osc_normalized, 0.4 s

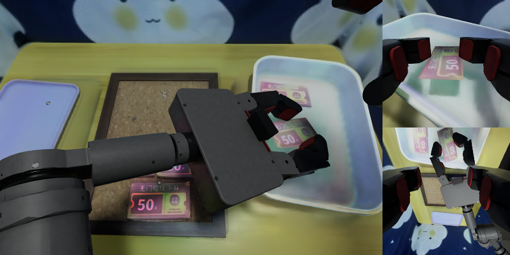R 453 -263 286, 8 25 -97, -100 2 -8, 106. L 462 -307 57, 32 -84 -44, -94 -34 -3, 36. Camera 277 -76 432, 44 3 -90, 1 -100 -2

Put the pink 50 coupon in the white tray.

[0.000, 0.000, 0.000, 0.000, 0.000, 0.000, -1.00, -0.034, -0.013, -0.091, 0.024, 0.010, -0.008, 0.50]
